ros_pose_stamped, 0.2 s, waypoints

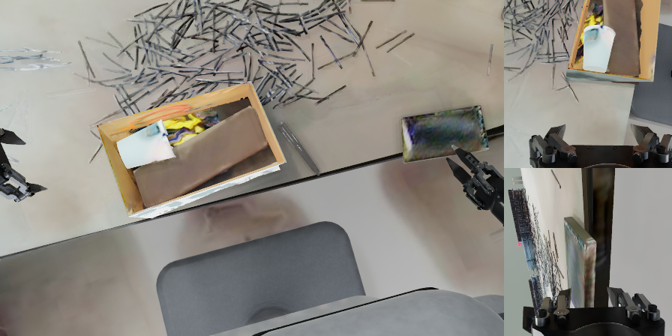R 263 -433 8, 89 35 -30, -33 2 -94, 49. L 403 310 210, -3 -28 -96, -96 -25 10, 87. Camera 152 7 1199, 16 -4 -99, -25 -97 0
right_pose: {position: {x: 0.2630, y: -0.4331, z: 0.0078}, orientation: {x: -0.633, y: 0.500, z: -0.297, w: 0.510}}
right_gripper: {position: 0.0487}
left_pose: {position: {x: 0.4025, y: 0.3098, z: 0.2098}, orientation: {x: 0.786, y: -0.602, z: 0.074, w: 0.123}}
left_gripper: {position: 0.0867}

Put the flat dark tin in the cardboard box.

right_pose: {position: {x: 0.2797, y: -0.4235, z: 0.0057}, orientation: {x: -0.635, y: 0.499, z: -0.295, w: 0.511}}
right_gripper: {position: 0.0440}
left_pose: {position: {x: 0.4025, y: 0.3097, z: 0.2097}, orientation: {x: 0.786, y: -0.602, z: 0.074, w: 0.124}}
left_gripper: {position: 0.0878}
